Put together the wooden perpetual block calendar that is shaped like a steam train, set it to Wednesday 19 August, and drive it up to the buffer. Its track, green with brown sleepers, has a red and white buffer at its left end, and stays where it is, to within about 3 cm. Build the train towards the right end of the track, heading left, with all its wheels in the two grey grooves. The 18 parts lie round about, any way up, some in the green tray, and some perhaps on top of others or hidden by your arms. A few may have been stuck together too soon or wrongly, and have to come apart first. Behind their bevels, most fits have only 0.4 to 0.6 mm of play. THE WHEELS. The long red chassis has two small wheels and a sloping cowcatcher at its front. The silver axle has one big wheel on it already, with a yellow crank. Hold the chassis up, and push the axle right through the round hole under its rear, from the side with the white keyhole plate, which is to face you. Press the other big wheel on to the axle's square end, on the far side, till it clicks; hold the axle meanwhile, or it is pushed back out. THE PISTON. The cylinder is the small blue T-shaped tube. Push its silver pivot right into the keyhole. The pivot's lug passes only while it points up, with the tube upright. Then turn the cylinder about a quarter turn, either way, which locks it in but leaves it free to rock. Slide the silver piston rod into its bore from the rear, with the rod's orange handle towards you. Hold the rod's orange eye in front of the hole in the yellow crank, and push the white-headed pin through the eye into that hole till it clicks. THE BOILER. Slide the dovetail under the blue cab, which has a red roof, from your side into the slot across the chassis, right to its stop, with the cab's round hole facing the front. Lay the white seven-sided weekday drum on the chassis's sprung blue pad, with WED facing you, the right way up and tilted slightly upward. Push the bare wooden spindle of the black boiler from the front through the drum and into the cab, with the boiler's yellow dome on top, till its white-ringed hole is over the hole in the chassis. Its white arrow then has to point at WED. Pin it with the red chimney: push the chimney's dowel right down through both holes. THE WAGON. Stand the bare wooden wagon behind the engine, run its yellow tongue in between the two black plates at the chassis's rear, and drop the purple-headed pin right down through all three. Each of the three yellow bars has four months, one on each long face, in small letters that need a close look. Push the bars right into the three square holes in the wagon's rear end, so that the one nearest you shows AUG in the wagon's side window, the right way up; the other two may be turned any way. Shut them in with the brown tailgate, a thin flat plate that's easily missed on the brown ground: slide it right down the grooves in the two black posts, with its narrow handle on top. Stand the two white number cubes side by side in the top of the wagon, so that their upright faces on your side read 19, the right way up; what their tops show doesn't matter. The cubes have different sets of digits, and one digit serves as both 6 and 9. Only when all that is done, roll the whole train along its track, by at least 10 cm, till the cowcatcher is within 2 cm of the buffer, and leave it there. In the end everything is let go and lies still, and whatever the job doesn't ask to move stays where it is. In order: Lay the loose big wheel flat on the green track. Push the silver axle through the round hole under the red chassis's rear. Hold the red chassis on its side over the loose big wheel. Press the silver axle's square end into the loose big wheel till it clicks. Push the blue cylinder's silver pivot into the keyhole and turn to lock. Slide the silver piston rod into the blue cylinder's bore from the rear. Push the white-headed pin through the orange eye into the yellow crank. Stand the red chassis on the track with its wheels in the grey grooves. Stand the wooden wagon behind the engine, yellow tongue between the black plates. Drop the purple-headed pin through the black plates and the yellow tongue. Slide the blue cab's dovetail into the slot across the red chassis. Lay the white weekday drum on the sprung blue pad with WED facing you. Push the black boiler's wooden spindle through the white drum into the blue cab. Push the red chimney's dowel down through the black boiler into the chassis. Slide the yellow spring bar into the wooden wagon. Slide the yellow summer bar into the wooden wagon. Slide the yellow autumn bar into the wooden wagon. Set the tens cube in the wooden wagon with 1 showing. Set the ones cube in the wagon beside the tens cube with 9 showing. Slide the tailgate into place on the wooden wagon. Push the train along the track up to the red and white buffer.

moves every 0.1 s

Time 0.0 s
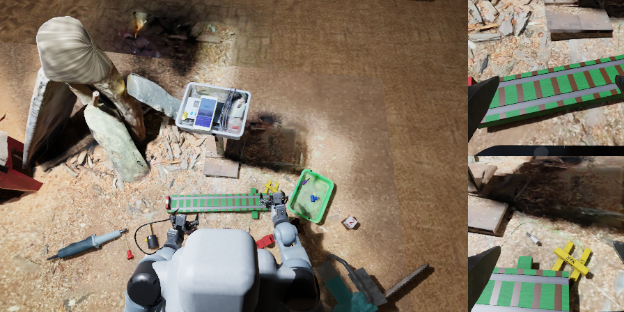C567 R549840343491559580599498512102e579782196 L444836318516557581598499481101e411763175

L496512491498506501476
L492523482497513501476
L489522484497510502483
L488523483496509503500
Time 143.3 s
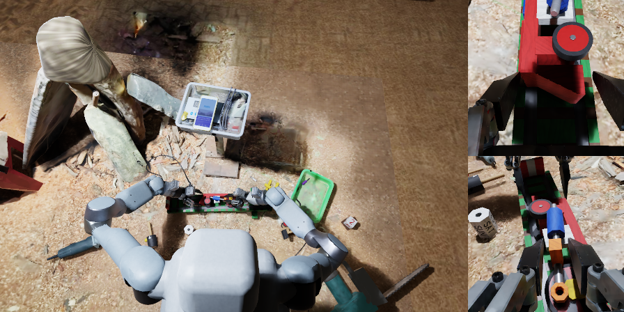C567 R489856336415552511517507598028e597781259 L458865339572570495502490400067e378747289

R531484502500502499509 L479480504
R530484505 L482478504
R529492513500504498500 L491486503
R529500521500507496500 L498494503
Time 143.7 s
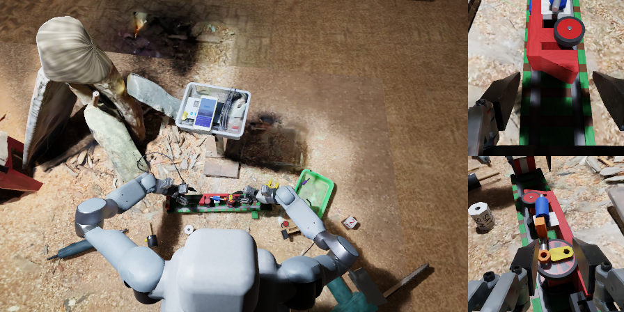C567 R501852339417554515522507597034e604776256 L452860340571570495503491400067e373743286

R527503523500508495500 L503498501
R527508523500508496500 L502499501
R527512523500508496500 L502499501
R528514522500507496500 L502499502
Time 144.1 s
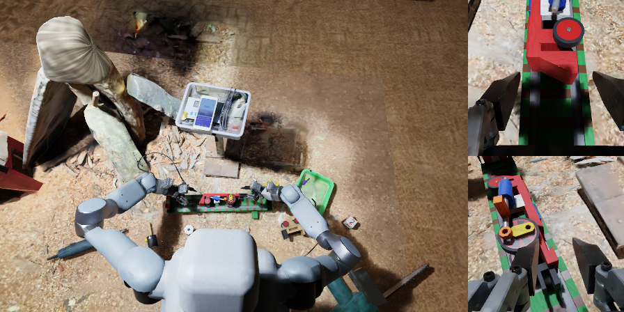C567 R512856347422559523532506594034e605775256 L452860340571570495503491400067e373743286

R527515522500507496500 L502499502
R528517524500507495500 L501499501
R525516522500507496500 L501499501
R524517522500507496500 L501499502
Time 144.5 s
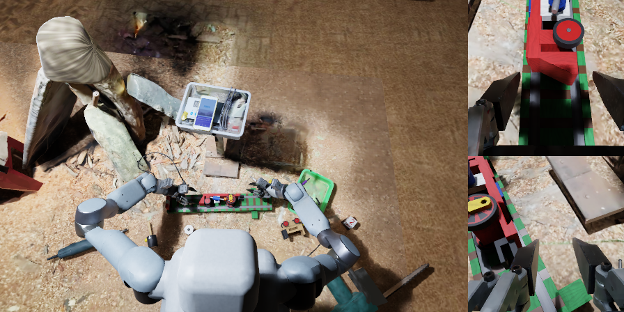C567 R522863355429563530541504591034e604776257 L452859340571570495502491400067e373743286

R525519521500507496500 L501499502
R524518521500507496500 L501499501
R523520521500506496500 L501499502
R522521520500506497500 L501499502
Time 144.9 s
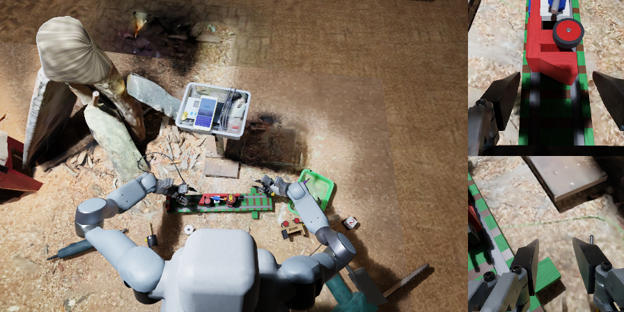C567 R531872363435567536550502587034e601777260 L452859340571570495502491400067e373743286

R521520518500506497500 L501499502
R514514511500504498500 L501499502
R510511510500502499500 L501499502
R509511509500502499500
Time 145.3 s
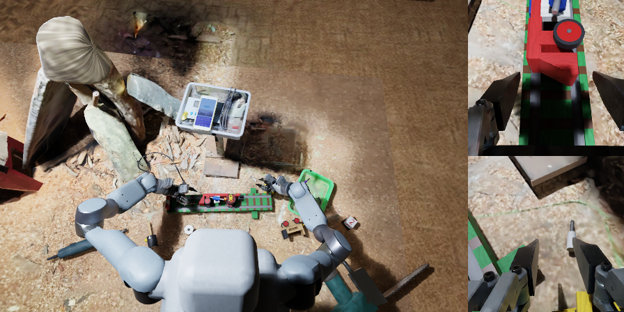C567 R537878367439569539554501584034e598778263 L452859340572570495502491400067e373743287

R510511508500503498500
R507510506
R504507505
R504506505500501499500
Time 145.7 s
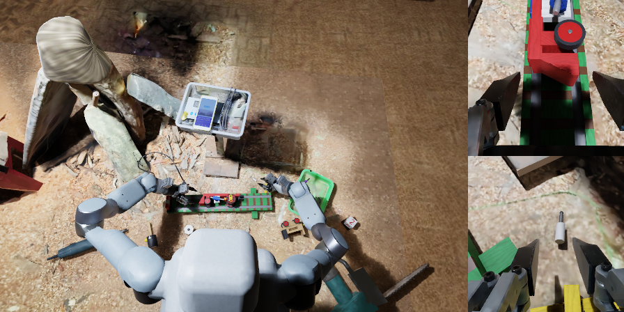C567 R539882369441570540556500583034e596779265 L452859341572570495502491400067e374743287

R505506504
R504505504
R504505504500501499500
R503504504
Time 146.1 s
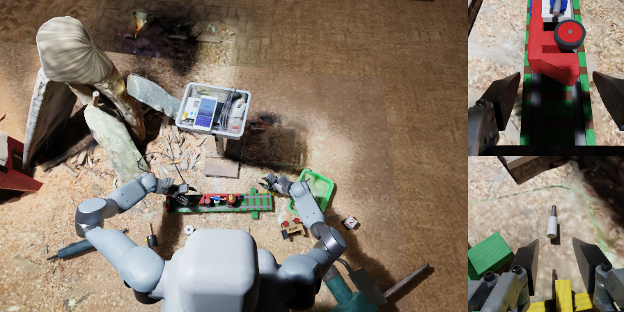C567 R541884370442571541557499582034e595780266 L452859341572570495502491400067e374743287

R501502502
hold
hold
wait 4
R492507502498506496500
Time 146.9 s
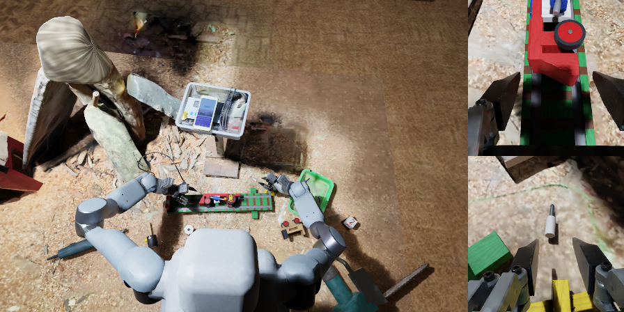C567 R542885371445572542559499580034e594780266 L452859341572570495502491400067e374743287

R486513504496511492500
R480509501496507495500
R484507503498503498500
R495509506
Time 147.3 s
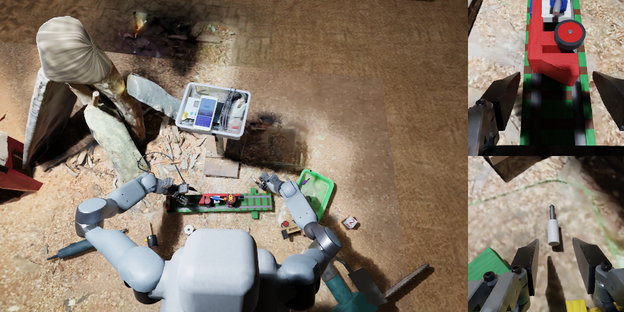C567 R536889373453577543566498575034e590782266 L452859341572570495502491400067e374743287

R494510504
R496508503500501499500
R497507503
R498504502
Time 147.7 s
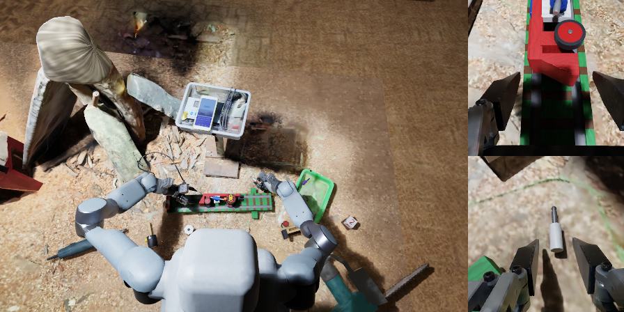C567 R534892374454578543567497575034e587784268 L452859341572570495502491400067e374743287

R499504503
R498505504
R496506503
R497504502
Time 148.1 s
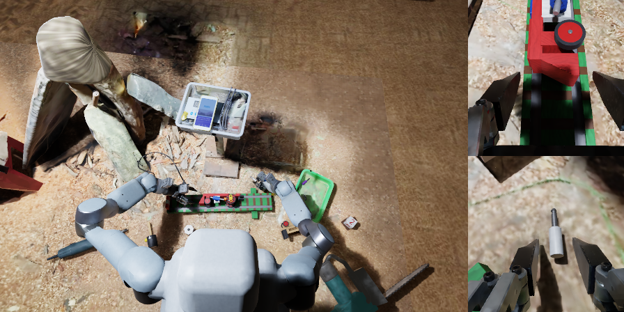C567 R533894375454578544567497575034e585784270 L452859341572570495502491400067e374743287

R500502501
hold
R500501499499501500467
R500501499499501500467
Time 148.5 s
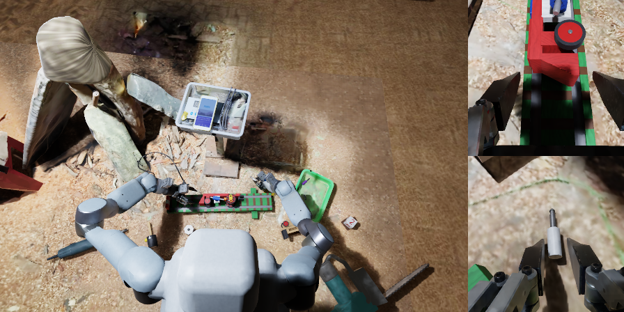C567 R534894375455578544567497574017e585784270 L452859341572570495502491400067e374743287

R500501499500500500478
R500500500500500500490
R500500500500500500490
R500501499500500500490
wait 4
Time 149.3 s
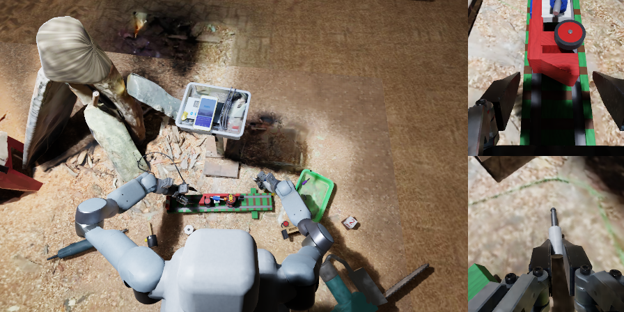C567 R534894375455578544567497574012e585784270 L452859341572570495502491400067e374743287

R499491499 L514494499500503500466
R498481499501499499490 L528489499500505500466
R499475501502498499490 L536485499501507499476
R496478499503495497490 L536486498501507499493
